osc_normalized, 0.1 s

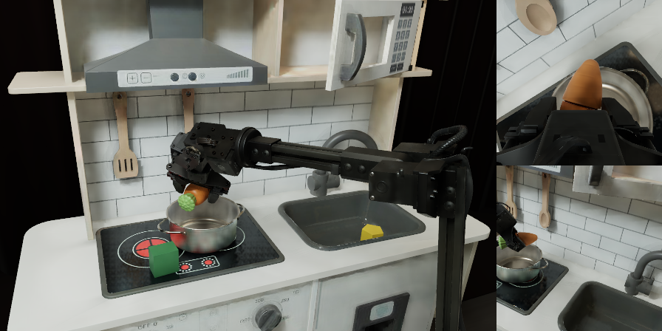R 391 141 94, 63 -18 -75, -52 -82 -24, 42. Camera -196 334 391, 83 -40 -38, -42 -91 3

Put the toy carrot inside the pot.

[-0.003, -0.001, -0.015, -0.005, 0.006, 0.000, 0.04]
